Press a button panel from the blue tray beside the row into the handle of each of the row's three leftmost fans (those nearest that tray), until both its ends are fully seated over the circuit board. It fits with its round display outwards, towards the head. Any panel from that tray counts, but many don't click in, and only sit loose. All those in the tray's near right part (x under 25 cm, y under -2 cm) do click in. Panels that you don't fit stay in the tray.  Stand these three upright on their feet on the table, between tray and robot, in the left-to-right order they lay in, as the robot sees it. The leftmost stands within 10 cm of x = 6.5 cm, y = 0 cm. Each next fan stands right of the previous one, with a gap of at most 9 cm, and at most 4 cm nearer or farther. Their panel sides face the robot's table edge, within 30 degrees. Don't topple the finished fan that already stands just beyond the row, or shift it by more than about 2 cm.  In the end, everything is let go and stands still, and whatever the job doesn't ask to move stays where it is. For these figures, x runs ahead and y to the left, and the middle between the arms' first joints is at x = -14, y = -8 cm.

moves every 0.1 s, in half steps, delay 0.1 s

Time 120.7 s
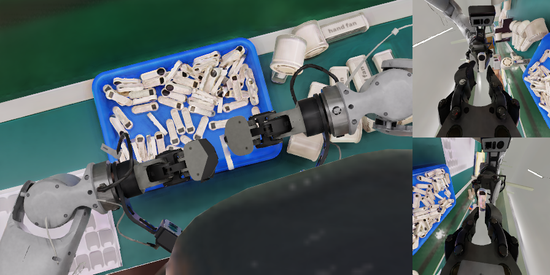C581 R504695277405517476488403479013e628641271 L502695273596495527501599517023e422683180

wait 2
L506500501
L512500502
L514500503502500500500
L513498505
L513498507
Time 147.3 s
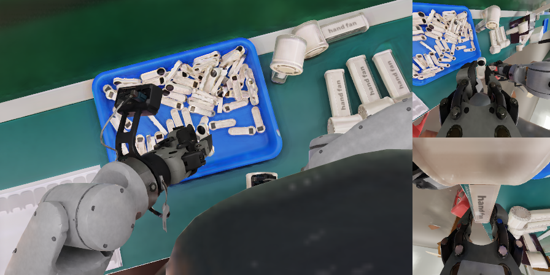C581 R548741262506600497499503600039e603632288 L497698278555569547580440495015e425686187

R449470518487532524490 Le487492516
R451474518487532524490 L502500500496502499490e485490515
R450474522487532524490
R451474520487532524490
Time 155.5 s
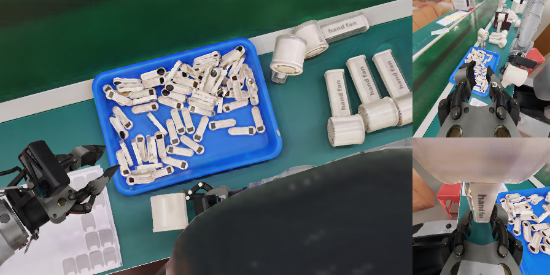C581 R479739250403523489488498599039e599673272 L463692271576529557560500420021e411663156

R493528486 Le463458509
R495522487 L503504495
R496520489
R498514491 Le471462510
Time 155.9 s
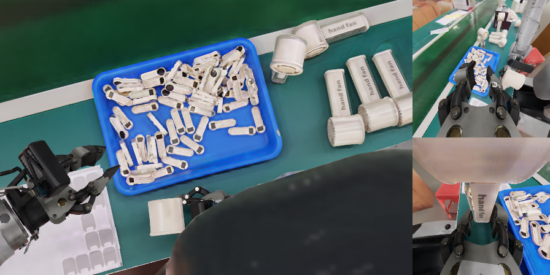C581 R477744248403523489488498599039e596676271 L463693271576530557560500420021e408659157

R499514494 Le465454513
R501514496 L501502496
R501512496
R501512494
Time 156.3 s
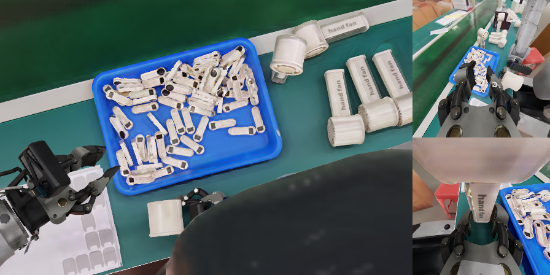C581 R477746248403523489489498599039e595678270 L463692270577530557560500420021e405655158

R501514494 Le474462515
R503510495500498500514 Le477466514
R503506496 L501504496
R500502498
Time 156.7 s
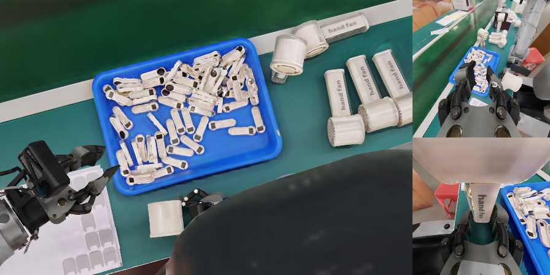C581 R477748247403522489488498599044e594679269 L463692270577529557560500420021e402651159

R500502498500500500492
R502504498500500500490
R502504498500500500493
R502504498
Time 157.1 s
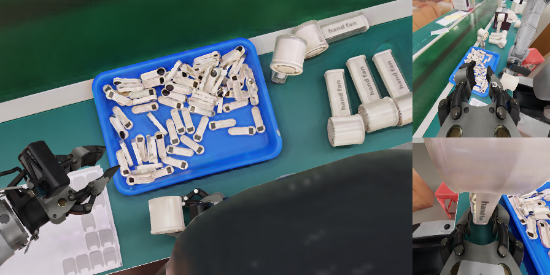C581 R477748247403522489488498599043e594679269 L463692270577529557560500420021e402651160

hold
hold
R500502500500500498515
R500500500500500500515
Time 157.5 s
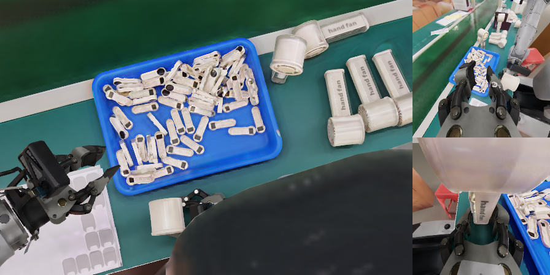C581 R477748247403522489488498599045e594679269 L463692271577529557560500420021e402651160

R500498500500500500511
hold
hold
hold
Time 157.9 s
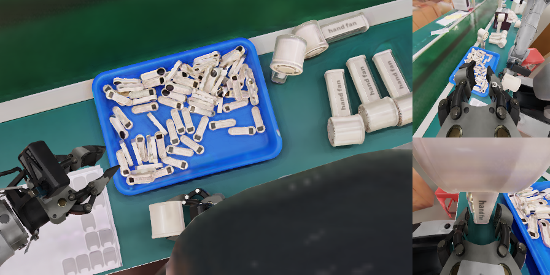C581 R477748247403523488488498599057e594679269 L463692271577529557560500420021e402651160

hold
hold
hold
hold
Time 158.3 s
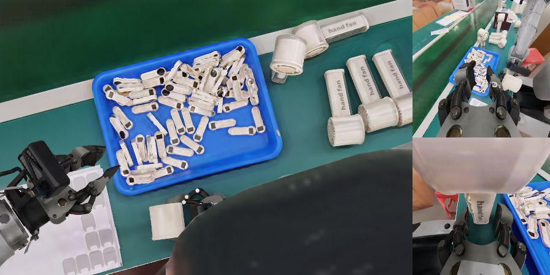C581 R477748247403523488488498599057e595678270 L463692271577529557560500420021e402651160

hold
R528490504
R558482508
R573480513
R547488510
R537490520501502486466
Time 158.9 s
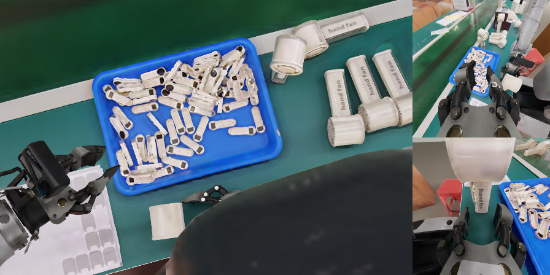C581 R487745249403523489488498599057e603673271 L463692271577529557560500420021e402651160

R539486531503502474466
R537480547505504466477
R531482549504504462494e541448511
R527478549503502464500e533454509
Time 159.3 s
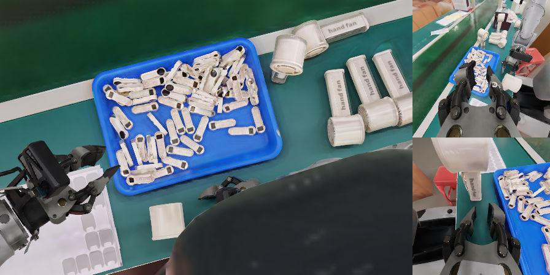C581 R495744255411544491489499599025e610665274 L463692271577529557560500420021e402651160

R526478552505504464500
R524478552505504464500
R522476550505502464500
R522478550505502464500
